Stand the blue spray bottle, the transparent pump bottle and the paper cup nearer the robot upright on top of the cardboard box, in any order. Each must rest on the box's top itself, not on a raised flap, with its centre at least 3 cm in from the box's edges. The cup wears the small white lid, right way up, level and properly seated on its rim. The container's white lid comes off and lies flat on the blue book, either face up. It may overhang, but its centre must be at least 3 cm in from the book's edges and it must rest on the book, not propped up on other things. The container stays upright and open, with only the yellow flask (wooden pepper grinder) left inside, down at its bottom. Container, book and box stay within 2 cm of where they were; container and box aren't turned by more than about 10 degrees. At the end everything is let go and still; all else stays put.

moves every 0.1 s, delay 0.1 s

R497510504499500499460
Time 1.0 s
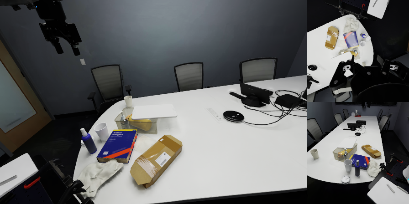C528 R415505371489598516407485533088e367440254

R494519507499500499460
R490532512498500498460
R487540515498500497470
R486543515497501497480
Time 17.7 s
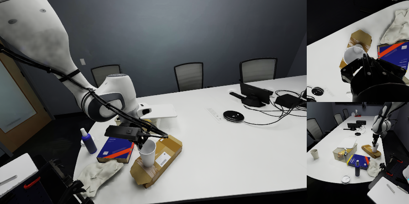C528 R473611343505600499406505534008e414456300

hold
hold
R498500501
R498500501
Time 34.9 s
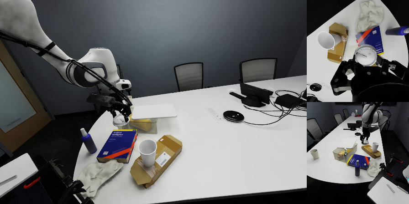C528 R451589371499600502412498547080e397448299

R532500487500499504490
R534500487500499505490
R532500488500499505490
R536500487501499505490
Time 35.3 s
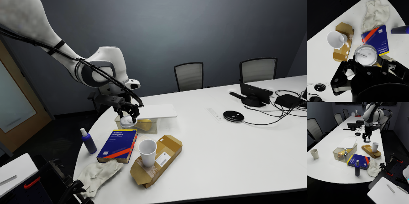C528 R462589367498600502413498549080e401449299

R537500486501499505490
R535500487501499505490
R533500488501499504490
R528500491501499504490
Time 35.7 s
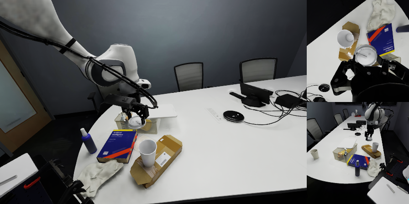C528 R473588362498600502414497550080e405451299

R523501492501498504490
R519502494501498505490
R516502495502498505490
R513504496502498505490
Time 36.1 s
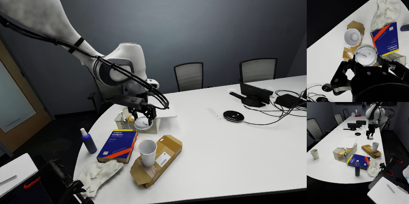C528 R480588360497600502414497551080e408453299

R511505496502498504490
R508507496502498504490
R506509497501498504490
R504510498502498504490
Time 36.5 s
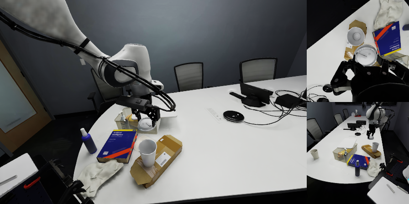C528 R483590359497600502414496551080e410454300

R503510499502498504490
R502508500502498504490
R502508500502498503490
R501508500502498503490
